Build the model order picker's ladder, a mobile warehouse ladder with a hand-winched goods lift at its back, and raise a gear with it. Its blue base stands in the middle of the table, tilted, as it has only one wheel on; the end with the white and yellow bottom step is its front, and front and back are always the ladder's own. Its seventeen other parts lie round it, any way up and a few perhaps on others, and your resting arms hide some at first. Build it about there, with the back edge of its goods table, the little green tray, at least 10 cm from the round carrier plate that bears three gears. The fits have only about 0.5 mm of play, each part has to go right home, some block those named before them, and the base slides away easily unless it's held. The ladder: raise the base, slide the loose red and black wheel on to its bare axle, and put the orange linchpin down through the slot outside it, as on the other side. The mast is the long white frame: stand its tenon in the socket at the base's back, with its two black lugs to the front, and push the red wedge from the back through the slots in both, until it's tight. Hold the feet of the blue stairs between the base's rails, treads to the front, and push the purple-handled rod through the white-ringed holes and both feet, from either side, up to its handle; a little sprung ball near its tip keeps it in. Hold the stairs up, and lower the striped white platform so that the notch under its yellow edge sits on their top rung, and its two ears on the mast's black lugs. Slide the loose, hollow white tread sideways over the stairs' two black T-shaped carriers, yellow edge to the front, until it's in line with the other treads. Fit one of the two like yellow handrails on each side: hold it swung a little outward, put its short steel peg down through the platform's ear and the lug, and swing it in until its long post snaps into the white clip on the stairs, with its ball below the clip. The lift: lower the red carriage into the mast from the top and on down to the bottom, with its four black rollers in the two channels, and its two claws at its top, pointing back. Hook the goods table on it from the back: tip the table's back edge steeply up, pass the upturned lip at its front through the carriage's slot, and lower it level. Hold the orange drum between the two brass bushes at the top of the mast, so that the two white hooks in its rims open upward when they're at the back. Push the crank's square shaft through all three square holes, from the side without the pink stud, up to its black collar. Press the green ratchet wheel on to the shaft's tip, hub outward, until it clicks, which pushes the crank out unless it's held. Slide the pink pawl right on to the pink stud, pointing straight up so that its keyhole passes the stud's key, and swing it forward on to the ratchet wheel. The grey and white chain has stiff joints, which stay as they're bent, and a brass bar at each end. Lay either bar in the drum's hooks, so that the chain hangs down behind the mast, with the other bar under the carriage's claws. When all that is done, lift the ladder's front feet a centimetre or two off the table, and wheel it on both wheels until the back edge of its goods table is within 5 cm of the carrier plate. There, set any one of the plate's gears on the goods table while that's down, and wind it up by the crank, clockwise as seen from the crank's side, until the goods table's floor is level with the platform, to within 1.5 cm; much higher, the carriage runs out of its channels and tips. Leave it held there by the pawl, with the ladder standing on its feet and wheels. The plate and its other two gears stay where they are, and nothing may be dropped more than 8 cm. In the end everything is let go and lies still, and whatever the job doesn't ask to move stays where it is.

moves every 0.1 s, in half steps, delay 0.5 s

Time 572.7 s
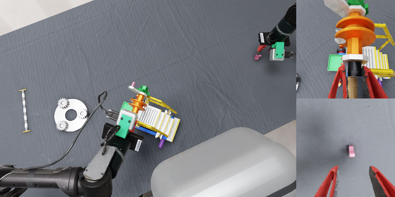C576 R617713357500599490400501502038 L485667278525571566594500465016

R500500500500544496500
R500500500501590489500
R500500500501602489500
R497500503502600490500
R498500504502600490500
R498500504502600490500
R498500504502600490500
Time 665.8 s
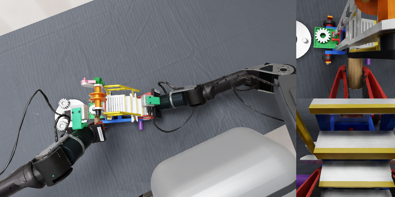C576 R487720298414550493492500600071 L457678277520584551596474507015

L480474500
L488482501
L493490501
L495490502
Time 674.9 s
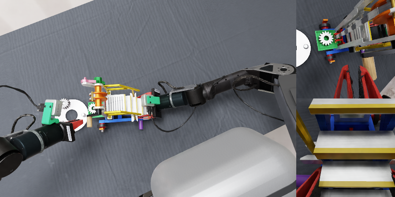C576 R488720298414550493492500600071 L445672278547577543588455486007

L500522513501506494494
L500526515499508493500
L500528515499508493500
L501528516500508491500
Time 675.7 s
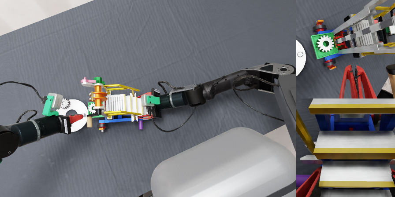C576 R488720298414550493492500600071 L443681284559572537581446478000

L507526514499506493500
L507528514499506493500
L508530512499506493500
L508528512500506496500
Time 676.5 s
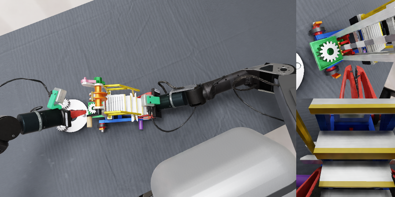C576 R488720298414550493492500600071 L443691289568567530573438471000

L504512506
L508510506
L508510506501502498500
L508510506
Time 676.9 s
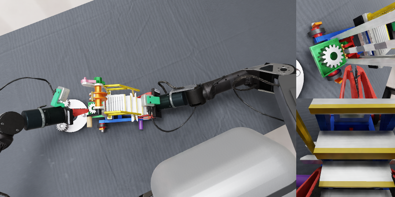C576 R488720298414550493492500600071 L444695291571565528570436469000

L508510506501502498500
L506508505
L506508505
L506506505
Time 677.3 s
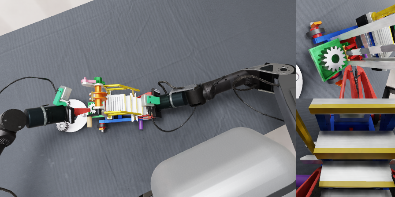C576 R488720298414550493492500600071 L445698292572564526569435469000

L505506504501502498500
L505506504
L505506504
L505506502
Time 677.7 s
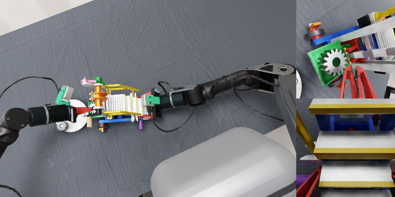C576 R488720298414550493492500600071 L446699292573563526568434468000

L503504503
L503504503
L503504503
L503504503
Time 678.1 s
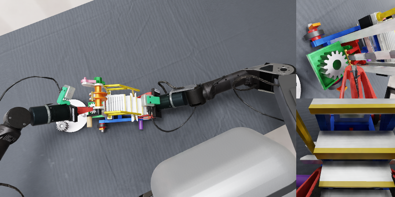C576 R488720298414550493492500600071 L446700293574563525568434468000

L503504503501502498500
L503504503
L505504504
L505504502
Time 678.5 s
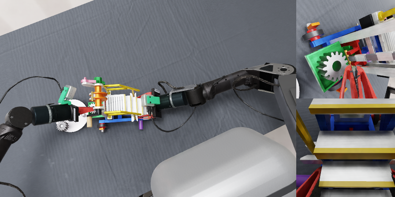C576 R488720298414550493492500600071 L447701293574563525567433468000

L503504503
L501504503
hold
hold
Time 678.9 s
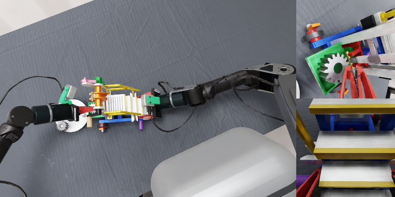C576 R488720298414550493492500600071 L447702294574562525567433467000

hold
hold
L501500503494500499500
L501500503486496496500
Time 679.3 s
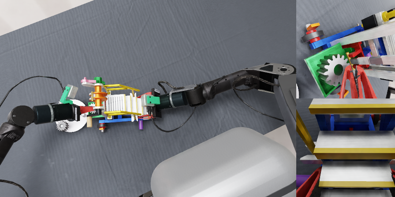C576 R488720298414550493492500600071 L448703294574562524567433467000

L502500505478494494500
L502502505474494495500
L506502507472494494500
L507498510474494495500
L505496509484496497500
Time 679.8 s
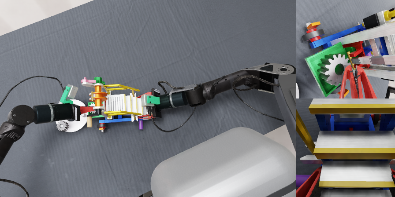C576 R488720298414550493492500600071 L448703294575562522566431471000

L503496508484496497500
L502498505478496496500
L501498507484496497500
L507496510
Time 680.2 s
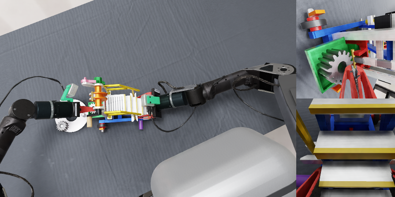C576 R488720298414550493492500600071 L448705294577563513564424490000

L505498504
L503500503498500499500
L504500502
L505500502497500501500
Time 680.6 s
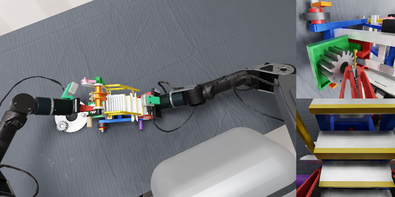C576 R488720298414550493492500600071 L448705294578562508562422502000

L505500502
L505500502498500499500
L508502502
L506502501
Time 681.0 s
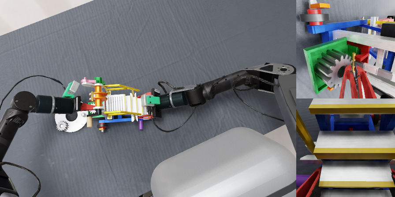C576 R488720298414550493492500600071 L449705295578562507562421502000

L506502501
L506502501
L506502501
L504502500
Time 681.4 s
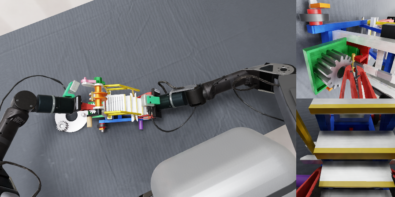C576 R488720298414550493492500600071 L449705295578562507562421504000

hold
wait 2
L501502498
L503502499
hold
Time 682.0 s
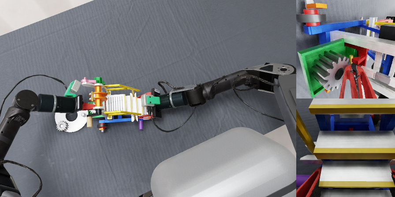C576 R488720298414550493492500600071 L450705295579561507561421504000

L503504499
L504504500
L503504497
L505504498
L507504499
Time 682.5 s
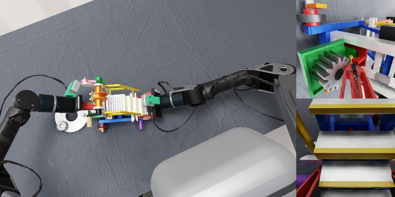C576 R488720298414550493492500600071 L450705295579561507561421504000

L507504499
L510504498
L512504499
L512504499
L514504498
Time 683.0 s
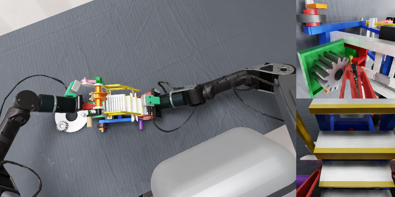C576 R488720298414550493492500600071 L450705295579562507561421504000

L513504500
L512504499
L512504499
L512504499
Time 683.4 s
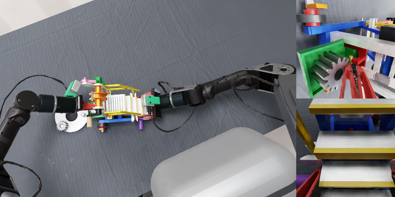C576 R488720298414550493492500600071 L450705295578562508562421505000

L513504500
L512504499
L512504499
L512504499
L512504499
L512502499
L512504499
L510504498
L510504498
L510504498
L510502498
L510502498
L509504500
L507504499
L507502499
L507502499
L507504499
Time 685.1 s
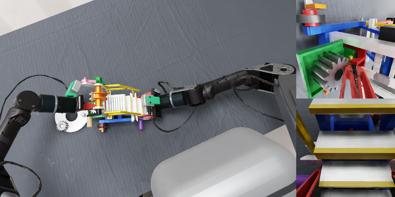C576 R488720298414550493492500600071 L451705295578562508562422504000

L507504499
L507502499
L507502499
L507504499
L507504499
L505502498
L503500497
L501498498
L499496497
L496496498
L495494498
L496494498
L499494497
L501494498
L501494498
L492490503
L492488503
L492488503
L492488503
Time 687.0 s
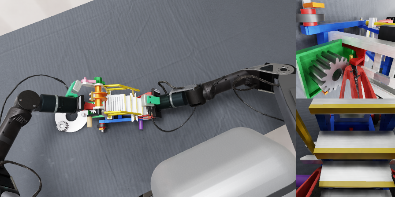C576 R488720298414550493492500600071 L453706294578562506562421504000

L490488502
L492488503
L492490503
L494494504
L494496504
L495496502
L495498502
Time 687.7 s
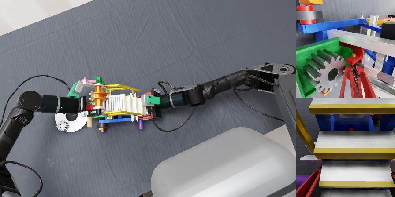C576 R488720298414550493492500600071 L453706294578562506562421504000

L496500500
hold
hold
L489494499
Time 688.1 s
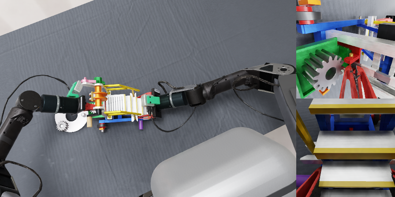C576 R488720298414550493492500600071 L453705295579561506561421504000

L481486498
L475480502
L471480500
L473484501
L474482499499498502500
L477480498
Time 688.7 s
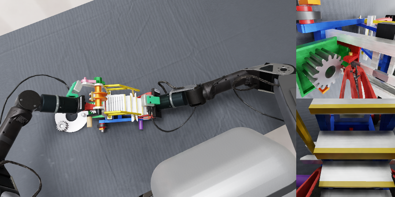C576 R488720298414550493492500600071 L452704294579561506561421504000

L475476497498498504500
L473478496
L479484497
L485482495499500506500
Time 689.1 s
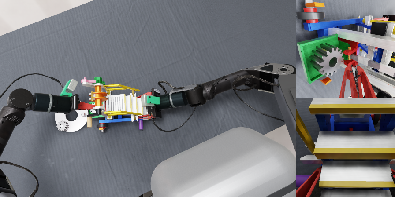C576 R488720298414550493492500600071 L447701294579562505562421504000

L487478490499500511500
L491470487499502511500
L487470485499502511500
L486472487499500513500
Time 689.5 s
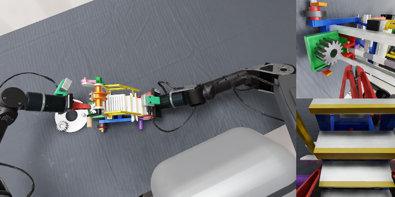C576 R488720298414550493492500600071 L444697294578563505563422505000

L489478491500500509500
L492476488502500510514
L494476484500500513513
L492472483501500516510
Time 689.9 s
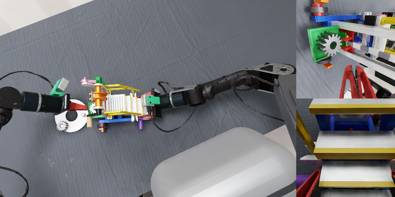C576 R488720298414550493492500600071 L442692291573568504568427506000

L493472486501498516500
L494470484502498514500
L494478489504500511500
L494478489506498511511
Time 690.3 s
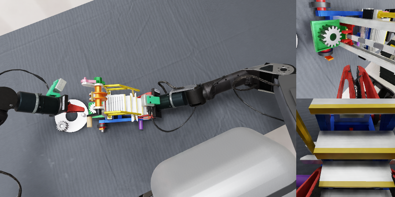C576 R488720298414550493492500600071 L441688289568574503573432506012

L498478486505496513511
L499474482506498516506
L497472483506496516500
L496474485507496514500
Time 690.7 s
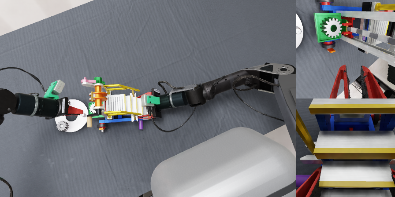C576 R488720298414550493492500600071 L440683286560580503580440506014

L499476484509496513512
L501476483509496513512
L502474481510496516506
L501474483510494516500
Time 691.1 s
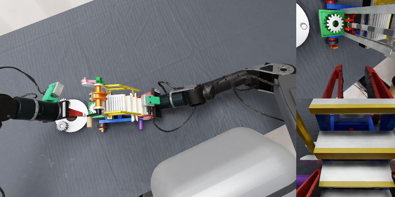C576 R488720298414550493492500600071 L441679283552585507585448507024

L500480487508496510500
L501482487511496509510
L505480485513494510510
L507476481515496511506
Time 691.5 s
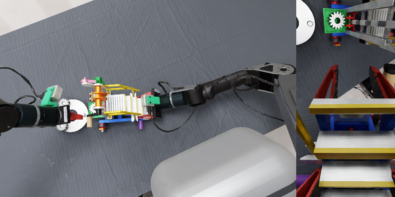C576 R488720298414550493492500600071 L441675280542590513590457508035

L506476483517494512500
L510476483517494512500
L513478482517496510500
L514478484520496509500
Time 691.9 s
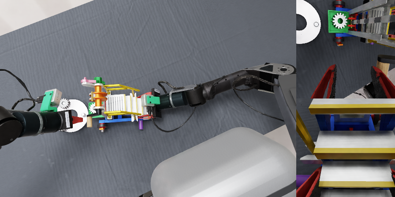C576 R488720298414550493492500600071 L442672277535592520593463508044

L511480485516494507500
L510486487513496506500
L510490492514498504500
L511494494512498503500
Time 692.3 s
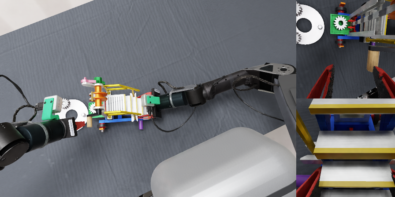C576 R488720298414550493492500600071 L444668274526591532595470508045

L510496493508498502500
L509496495508500502500
L509496495508500502500
L509496495508498502500
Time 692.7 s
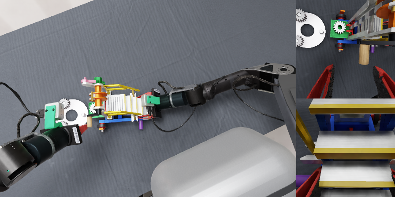C576 R488720298414550493492500600071 L447665272521589542596473509045

L507500499
L504502500
L505504502
L506506501503500499500
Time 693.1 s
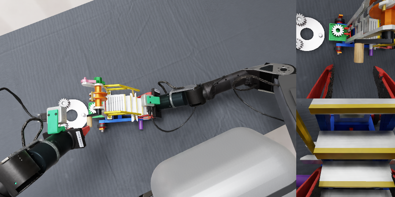C576 R488720298414550493492500600071 L448664271519586547596474508045

L506506501
L507508499
L506508501
L507508499
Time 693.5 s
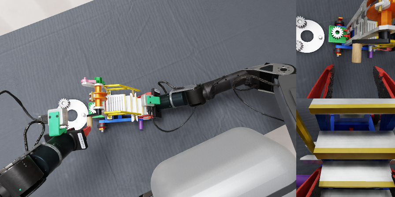C576 R488720298414550493492500600071 L449664271518585549596475509045

L507508499501502498500
L507508499
L506508501502500501500
L506508501
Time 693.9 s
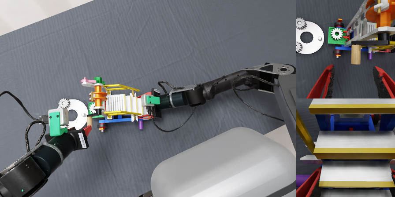C576 R488720298414550493492500600071 L449664272517584551596475509045

L507508499
L505508498
L505506498
L503506497
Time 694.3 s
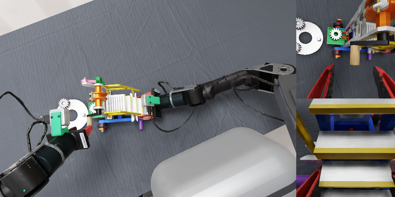C576 R488720298414550493492500600071 L450665272517584552596475509045

L503506497
L503504497
hold
hold
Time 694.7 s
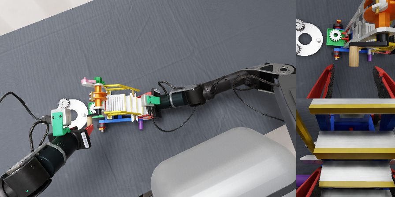C576 R488720298414550493492500600071 L450665272517584552596475508045

hold
L501508503501500498483
L503514508501500498483
L502518510500500500490
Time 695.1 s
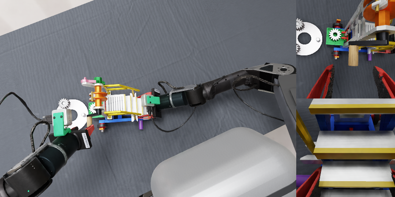C576 R488720298414550493492500600071 L451666272518584552596475508045

L504516511
L502514510
L503512508
L501510507
L499506506
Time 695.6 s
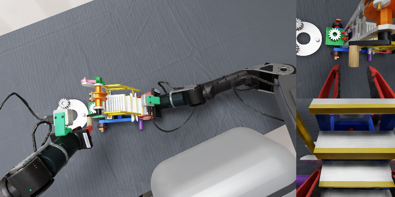C576 R488720298414550493492500600071 L451668273518584552596475508029

L499506506
L499506506
L501508507
L499506506
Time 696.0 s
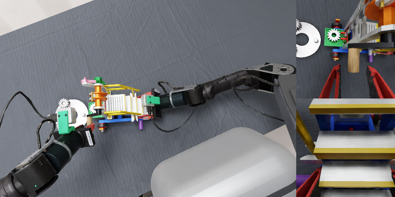C576 R488720298414550493492500600071 L452670274518584552597475507028

L499506506
L499506506
L499506506
L499504506
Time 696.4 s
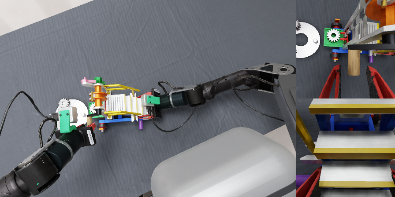C576 R488720298414550493492500600071 L452671275518584552597475508028

L499504506
L499504506
L500504504
L498504505
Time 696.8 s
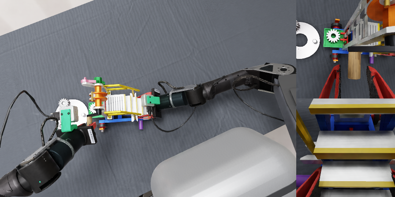C576 R488720298414550493492500600071 L452673275518584552597475507028

L498504505
L499504506
L500504504
L500504504
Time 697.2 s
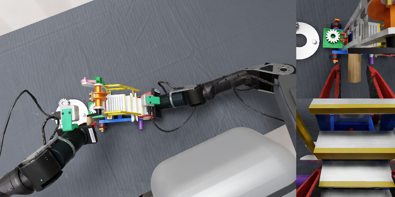C576 R488720298414550493492500600071 L453673276518584552597475508028

L499502506
L499500506501500498472
L498500504501500498472
L497500501501500498486
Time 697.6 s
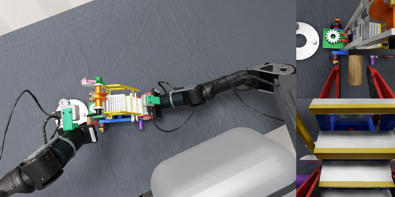C576 R488720298414550493492500600071 L453674276518584552597475508028

L499500502500498500487
L498498504500498500487
hold
hold
